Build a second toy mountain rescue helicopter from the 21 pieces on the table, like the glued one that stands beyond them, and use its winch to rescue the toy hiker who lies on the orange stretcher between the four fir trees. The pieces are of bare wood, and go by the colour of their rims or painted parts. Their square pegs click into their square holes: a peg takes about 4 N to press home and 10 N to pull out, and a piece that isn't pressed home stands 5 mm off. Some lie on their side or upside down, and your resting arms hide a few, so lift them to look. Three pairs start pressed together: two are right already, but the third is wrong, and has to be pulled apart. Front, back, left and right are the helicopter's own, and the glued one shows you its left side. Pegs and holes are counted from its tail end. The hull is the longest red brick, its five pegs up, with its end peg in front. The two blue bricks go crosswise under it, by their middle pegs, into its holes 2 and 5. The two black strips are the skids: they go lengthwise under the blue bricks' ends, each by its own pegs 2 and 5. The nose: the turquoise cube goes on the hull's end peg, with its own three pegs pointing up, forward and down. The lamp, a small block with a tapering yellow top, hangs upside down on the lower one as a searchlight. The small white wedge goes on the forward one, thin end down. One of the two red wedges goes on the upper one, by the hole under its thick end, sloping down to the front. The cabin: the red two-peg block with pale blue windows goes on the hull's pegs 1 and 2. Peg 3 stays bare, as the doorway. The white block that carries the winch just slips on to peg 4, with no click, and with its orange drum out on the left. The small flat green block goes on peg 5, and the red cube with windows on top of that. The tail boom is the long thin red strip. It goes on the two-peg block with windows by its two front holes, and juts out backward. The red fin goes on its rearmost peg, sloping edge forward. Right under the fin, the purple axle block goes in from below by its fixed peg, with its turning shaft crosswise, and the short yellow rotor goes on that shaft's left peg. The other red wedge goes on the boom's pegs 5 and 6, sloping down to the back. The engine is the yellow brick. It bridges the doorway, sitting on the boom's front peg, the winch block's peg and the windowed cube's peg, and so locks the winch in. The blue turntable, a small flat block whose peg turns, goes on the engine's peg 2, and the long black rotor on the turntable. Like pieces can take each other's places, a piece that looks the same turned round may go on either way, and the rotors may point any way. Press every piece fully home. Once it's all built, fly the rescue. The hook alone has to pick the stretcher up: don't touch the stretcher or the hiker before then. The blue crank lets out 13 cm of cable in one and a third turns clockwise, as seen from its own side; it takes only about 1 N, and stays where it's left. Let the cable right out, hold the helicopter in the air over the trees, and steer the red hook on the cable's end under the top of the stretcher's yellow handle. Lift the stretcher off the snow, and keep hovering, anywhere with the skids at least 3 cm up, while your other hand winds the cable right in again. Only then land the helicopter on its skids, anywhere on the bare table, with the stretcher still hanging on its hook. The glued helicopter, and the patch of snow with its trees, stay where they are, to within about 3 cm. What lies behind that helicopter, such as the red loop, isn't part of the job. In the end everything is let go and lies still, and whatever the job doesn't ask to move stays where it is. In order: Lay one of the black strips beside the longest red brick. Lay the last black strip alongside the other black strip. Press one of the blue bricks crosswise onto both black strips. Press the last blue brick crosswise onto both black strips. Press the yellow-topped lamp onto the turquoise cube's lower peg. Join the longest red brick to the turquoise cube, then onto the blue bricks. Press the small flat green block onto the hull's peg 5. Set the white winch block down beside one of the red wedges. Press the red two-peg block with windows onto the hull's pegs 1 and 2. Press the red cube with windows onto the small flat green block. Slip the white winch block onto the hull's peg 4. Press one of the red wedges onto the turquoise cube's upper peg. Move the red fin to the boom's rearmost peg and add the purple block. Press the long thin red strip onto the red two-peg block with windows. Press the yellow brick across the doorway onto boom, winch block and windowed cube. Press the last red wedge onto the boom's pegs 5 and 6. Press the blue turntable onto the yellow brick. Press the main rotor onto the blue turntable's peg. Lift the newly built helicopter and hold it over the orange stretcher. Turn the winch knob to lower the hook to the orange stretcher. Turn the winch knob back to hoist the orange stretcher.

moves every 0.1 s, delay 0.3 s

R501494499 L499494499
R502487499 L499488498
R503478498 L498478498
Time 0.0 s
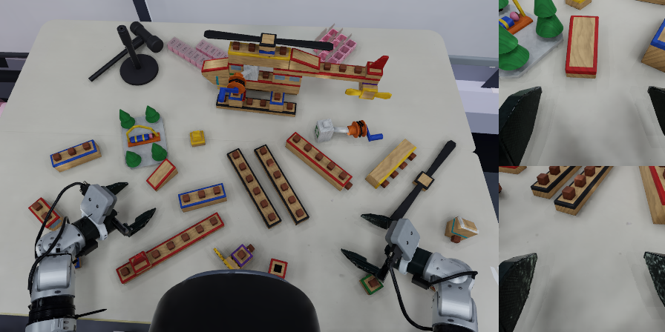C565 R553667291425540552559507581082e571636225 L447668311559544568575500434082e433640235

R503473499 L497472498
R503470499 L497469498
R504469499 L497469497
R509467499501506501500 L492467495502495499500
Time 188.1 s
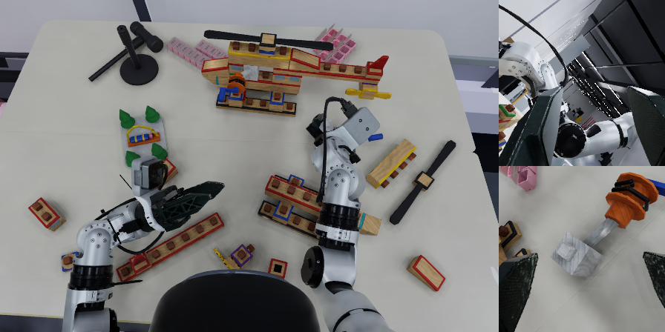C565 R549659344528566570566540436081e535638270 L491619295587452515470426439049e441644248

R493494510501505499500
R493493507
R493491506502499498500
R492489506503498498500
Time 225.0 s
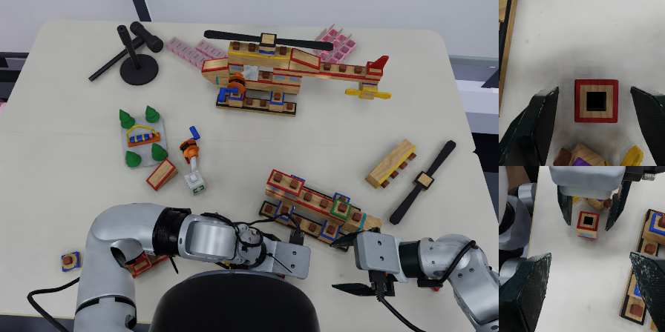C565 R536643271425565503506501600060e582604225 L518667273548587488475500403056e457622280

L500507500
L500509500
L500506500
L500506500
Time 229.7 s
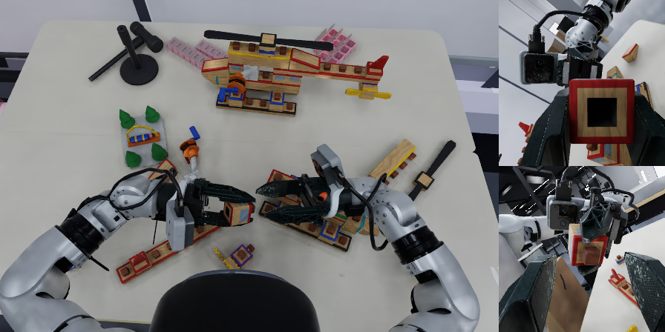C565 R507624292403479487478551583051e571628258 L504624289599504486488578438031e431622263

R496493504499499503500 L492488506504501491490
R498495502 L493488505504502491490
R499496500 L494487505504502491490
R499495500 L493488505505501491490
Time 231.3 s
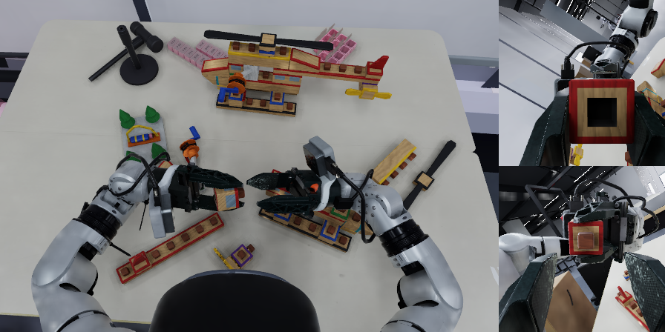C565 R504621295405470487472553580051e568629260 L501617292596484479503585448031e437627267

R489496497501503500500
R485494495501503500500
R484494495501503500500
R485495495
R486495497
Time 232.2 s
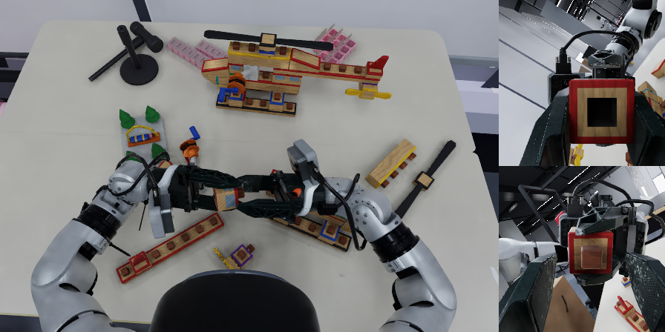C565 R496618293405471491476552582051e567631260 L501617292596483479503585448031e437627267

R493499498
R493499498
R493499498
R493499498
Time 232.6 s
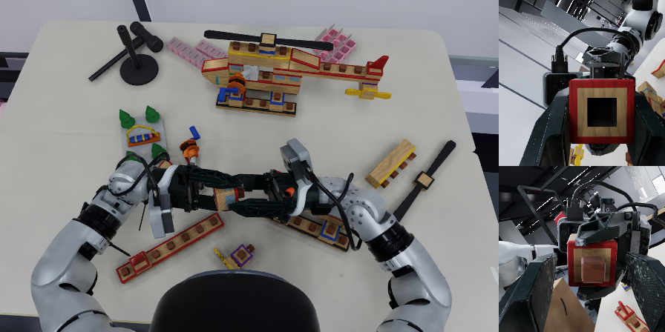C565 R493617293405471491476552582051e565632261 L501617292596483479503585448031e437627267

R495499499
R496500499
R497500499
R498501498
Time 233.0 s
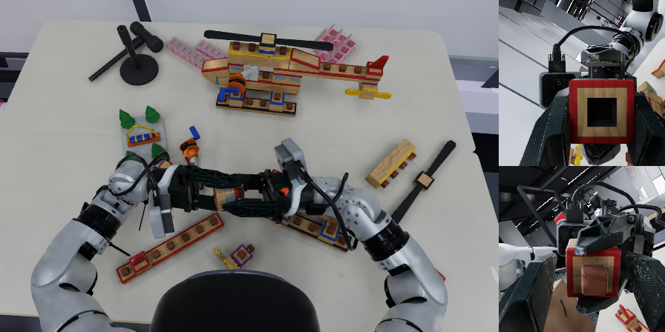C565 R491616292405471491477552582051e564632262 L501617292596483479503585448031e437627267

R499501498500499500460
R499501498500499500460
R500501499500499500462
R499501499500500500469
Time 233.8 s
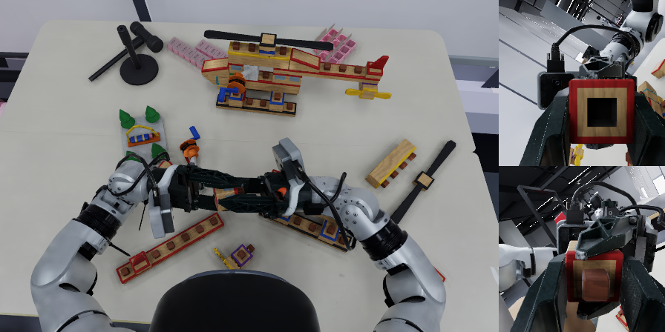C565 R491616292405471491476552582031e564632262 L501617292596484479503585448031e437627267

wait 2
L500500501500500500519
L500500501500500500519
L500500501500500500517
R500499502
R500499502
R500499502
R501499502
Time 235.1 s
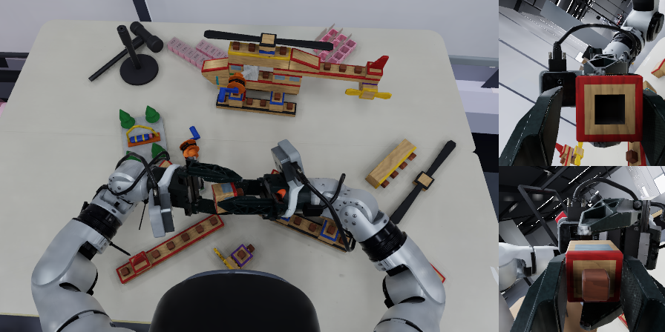C565 R491617292405471491476552582031e564632262 L500617293596484479503585448049e437627267

L482503521493494503507
L480494522489490506507
R506503501501500495490 L482492517485488509500
R511505501502500490490 L488492513484489508500
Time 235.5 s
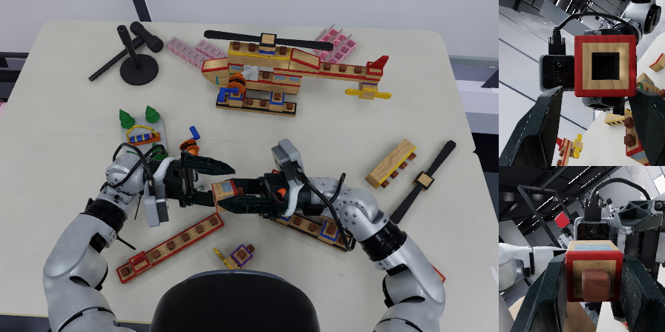C565 R491617292405471491476552582031e564632262 L497620298596484479503585447050e439626269

R518509502503501483490 L492501508483489509500
R521509500503500481490 L494510507482488509500
R524510500503500479490 L494515506483488510500e484490482
R524511500503500479490 L494517506483488510500
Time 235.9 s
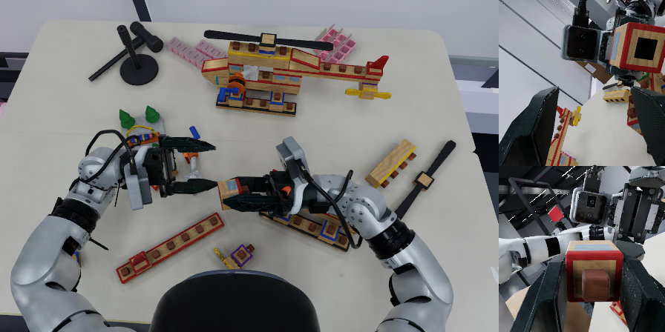C565 R493618293403479492482552583031e566629262 L491617304599491495504576435055e433621266

R524511500503500479490 L493515507484487510500
R524512501504501478490 L492513507485487510500
R525512501504501478490 L493516506484487510500
R525513501503501478490 L492518506483487510500
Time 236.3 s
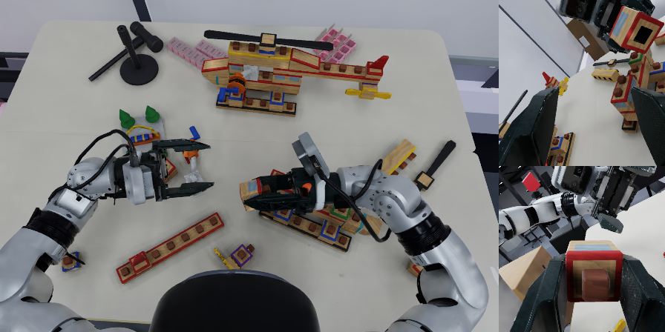C565 R502622294400505493496552586031e572620261 L488621306599503511507561421055e427616261

R526514502503501478490 L492517507483487509500
R526515502503502477490 L491515507483487509500
R527516503503502477490 L491515507483487509500
R527515503503502477490 L490516507483486509500
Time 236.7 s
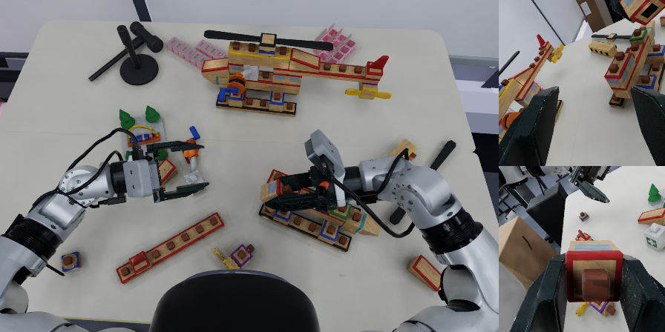C565 R510625294405530495510546588031e576612260 L486626308595518524513547413055e424610257

R528515503503503477490 L490516507483486509500
R529515503503503477490 L490516507484486510500
R529516503503503477490 L489517507484486510500
R530515504503503476490 L488518506483486510500
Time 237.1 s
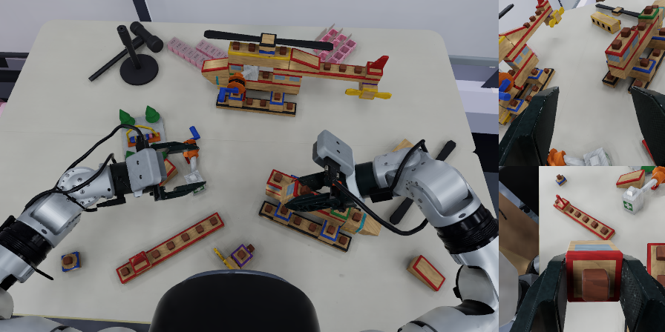C565 R518629295416555498522537590031e577606259 L483630311589533532522531408055e423606255

R530515504503503476490 L487523507483486510500
R531515504503504476490 L486527507483486510500
R529514503503504479490 L486535507485487509500
R526512503503504481490 L485540508487488509500
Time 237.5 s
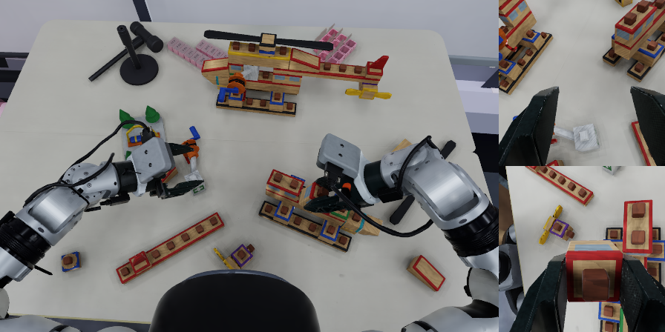C565 R527633296434575502532525591031e577601259 L481635313579549537533517407055e424603256

R523510503502503484490 L485540509490490508500
R521511503502503485490 L485536508492492507500
R520511503502503486490 L485531507495493506500
R517510503502503488490 L487525506496495505500
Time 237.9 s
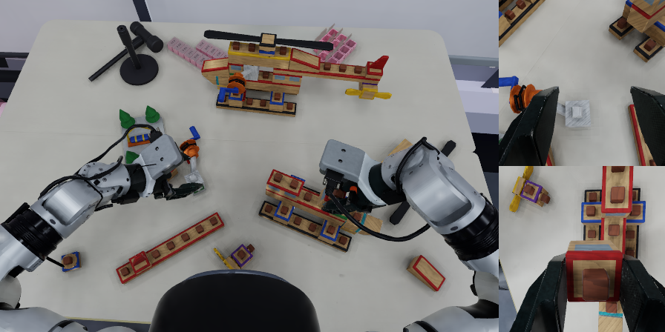C565 R535636297453588507538513592031e577598259 L478647315569563536544504410055e425605259

R515508503502503490490 L490520505497496505500
R513506503501503492490 L491516505498497504500
R510507503501502494490 L492510503499498503500
R508508503501502496490 L494505503501498503500
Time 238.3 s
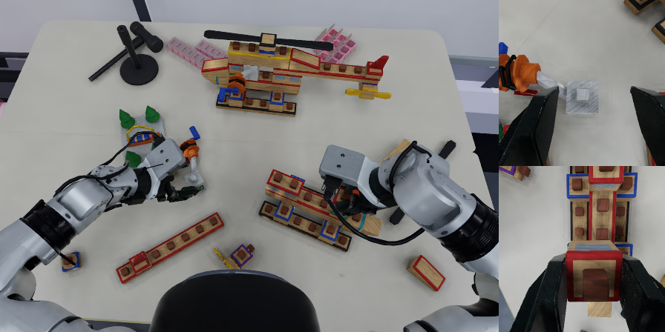C565 R540639297466594509540506591031e576597259 L476656316564569535550499413055e427609262

R506510502501502497490 L495501502
R505510502501501497490 L496501502
R505509502501501497490 L496501501
R505507502 L495501502
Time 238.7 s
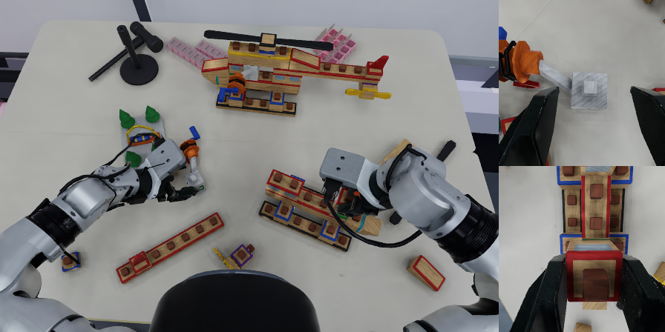C565 R542642297472595510541503591031e576597259 L475659317561570535552498415055e427610263

R505505501 L496501502
R504503501 L497499502
R503502501 L498499501
R503501502
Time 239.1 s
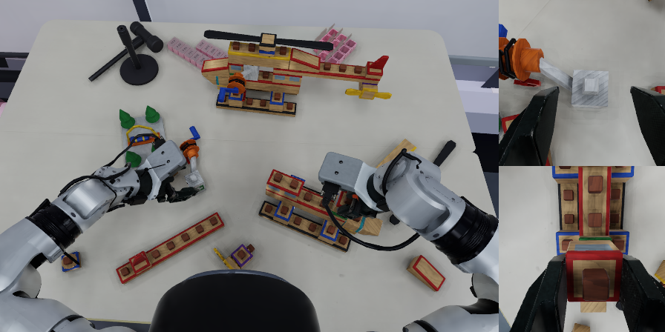C565 R543644297474596510541502591031e576599259 L474660317560571536552499415055e427610263

R503501502
R503501501
R503501501
R502500501
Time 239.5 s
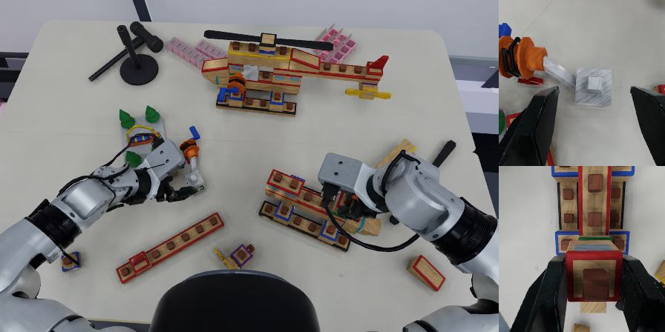C565 R543645297474596510541501591031e576599259 L474660317560571537552500415055e427610263

R502500501
hold
hold
hold
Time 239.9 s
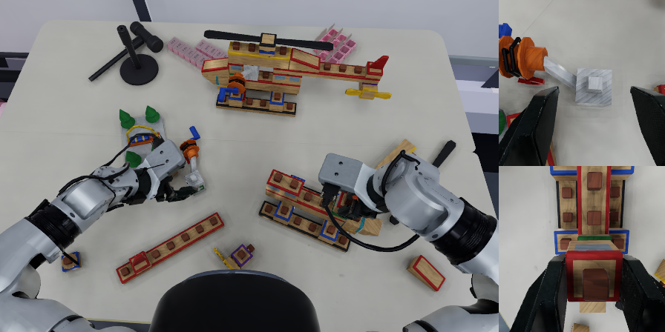C565 R544645297475596511541501591031e576599259 L474660317560571537552500415055e427610263

hold
R501502502500500497490
R501504504500499495490
R502505503500499495490
R502504501500500497490
R501502500
R500502500
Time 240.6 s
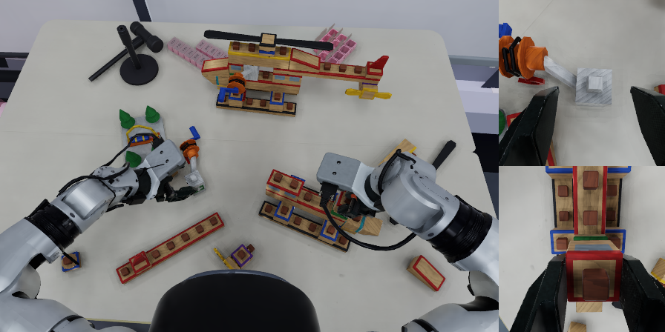C565 R544646298478597511541499591031e576599260 L474660317560571537552500415055e427610263

R499502500
R499503500
R499503500
R500503500
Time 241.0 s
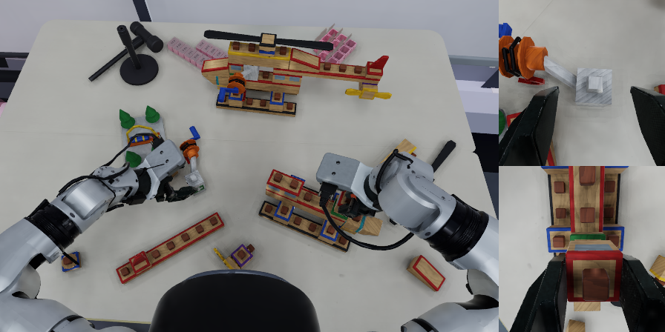C565 R544646298480597511542498591031e576599261 L474660317560571537552500415055e427610263

R500503500
R500502499
R500502499499500500490
R500502498e499495500
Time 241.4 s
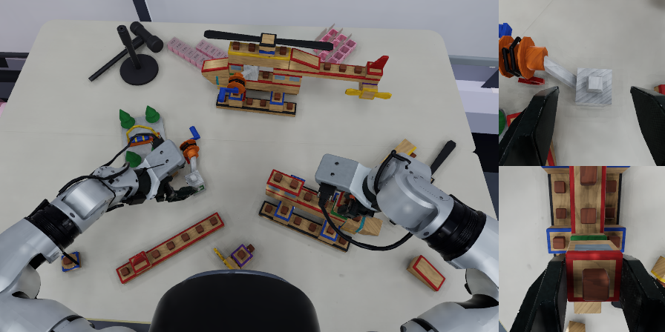C565 R544647298480597511541499591031e575600261 L474660317560571537552500415055e427610263

R500503498e499495500
R500503497
R500503498
R501501498
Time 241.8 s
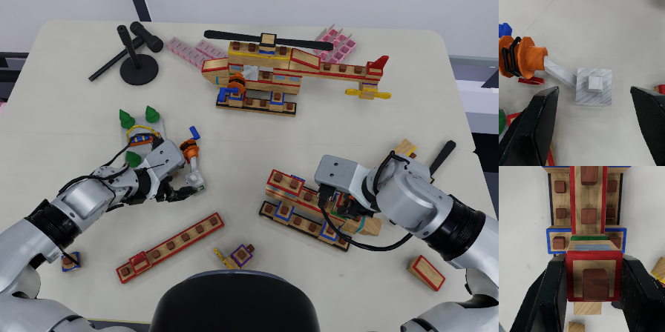C565 R544648298480597511541498591031e575599261 L474660317560571537552500415055e427610263

hold
R501504498498501500490
R501508497
R501510496497501499490
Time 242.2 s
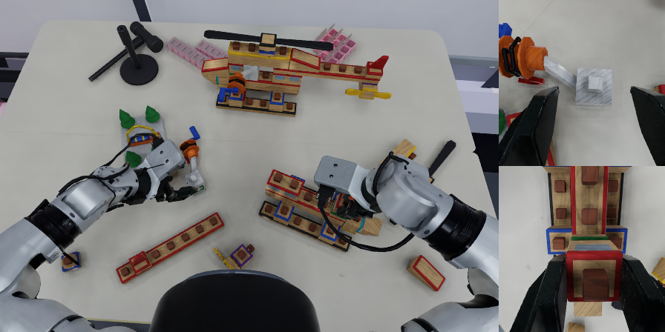C565 R544648298480597511541498591031e575599261 L474660317560571537552500415055e427610263

R501511495497500500490
R501509495498500499490
R501507495
R500507495496500498490
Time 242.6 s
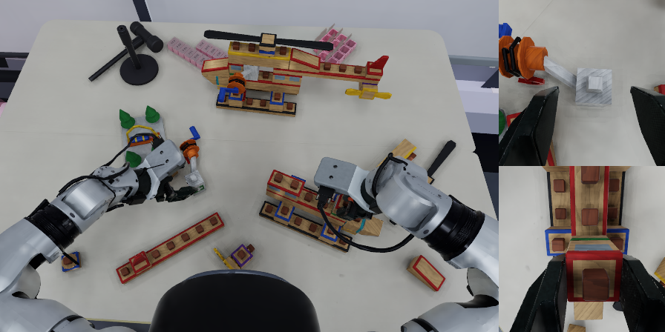C565 R544650298480597510541499591031e575599261 L474660317560571537552500415055e427610263

R500507495494500498490
R500507495495500501490
R501507494497500504490
R501507494498500502490
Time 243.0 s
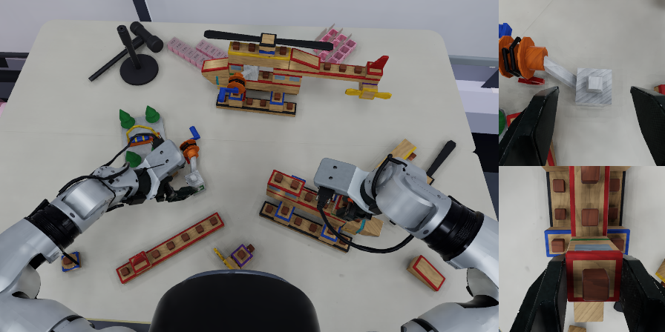C565 R544650298481598510542499591031e576600261 L474660317560571537552500415055e427610263

R500507495498500499490
R499504497499500498490
R499501501500499498490
R499500502501499499490
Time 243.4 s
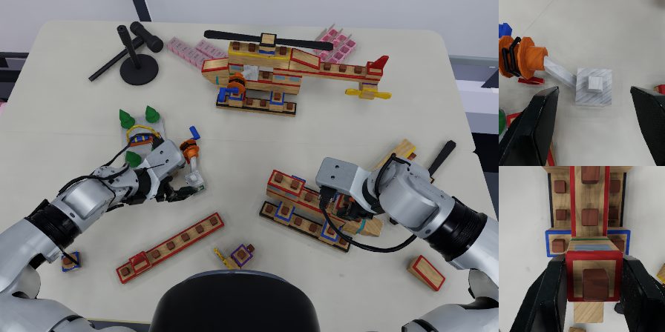C565 R545650298478597510541500591031e576600260 L474660317560571537552500415055e427610263

R499498502
hold
hold
hold
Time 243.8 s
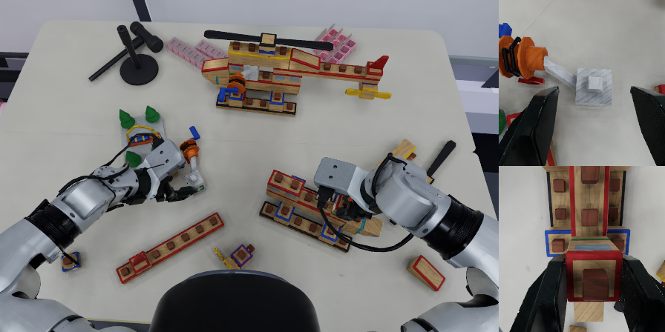C565 R544650298480597510542499591031e575599261 L474660317560571537552500415055e427610263

hold
hold
hold
hold
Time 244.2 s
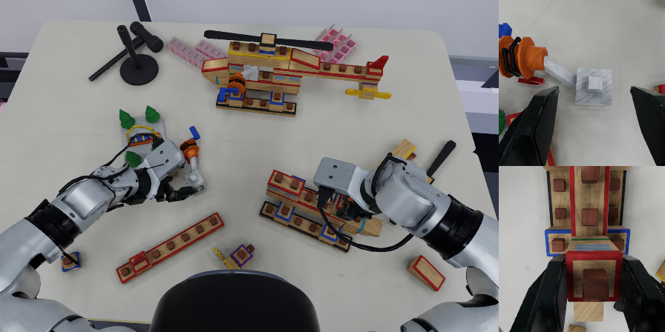C565 R545650298480598510541499591031e575599261 L474660317560571537552500415055e427610263

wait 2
L499510499500502500500
L497518498500504500500
L496518498500504500500
L497516499
L500514500
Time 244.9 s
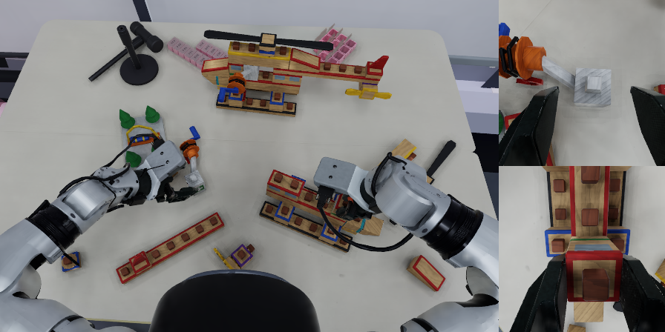C565 R544650298480598510541499591031e575599261 L474661317561571536551500414055e427611263

L501511500
L500511500
L500511500
L501512499
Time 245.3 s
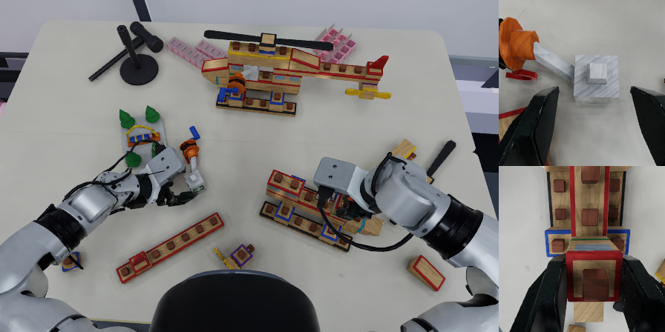C565 R544650298480598510541499591031e575599261 L473666317562570535549500413055e428614263

L499508500
L500508500
L500509500
L501509499
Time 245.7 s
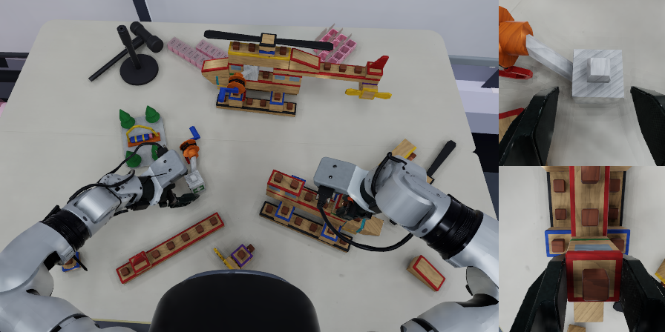C565 R544650298480598510541499591031e575599261 L473669317562570535549499413055e429616263

L500507499
L500506499
L500505499
L499504499
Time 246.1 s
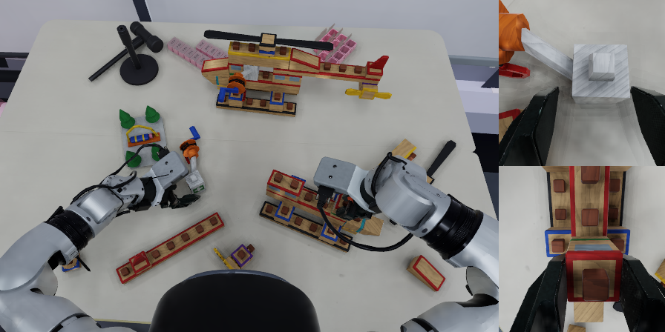C565 R544650298480598510541499591031e575599261 L474671318562570535549500413055e429617264

L500503499499500501460
L500503498499501501460
L500503498499501501460
L500503498499501501470
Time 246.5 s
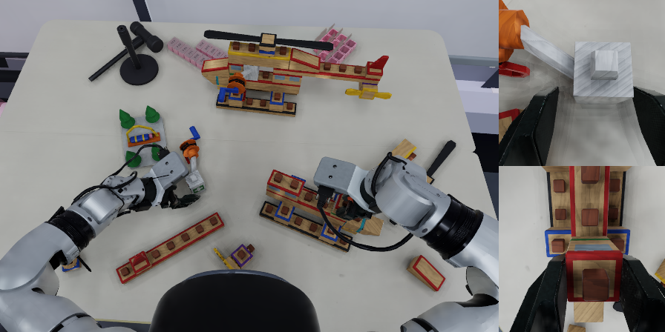C565 R544650298480598510541499591031e575599261 L473671318562570535549500413049e430617264

L500503499499500501470
L500503498499500501470
L500502498
L500502498
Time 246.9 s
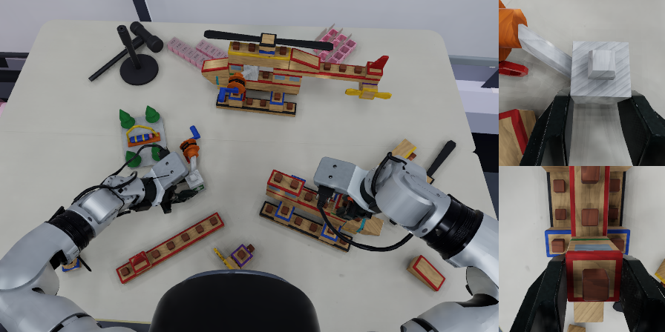C565 R544650298480598510541499591031e575599261 L474672318562571535549500413031e430617264

L500502498
L500502498
L500502498
L500502498
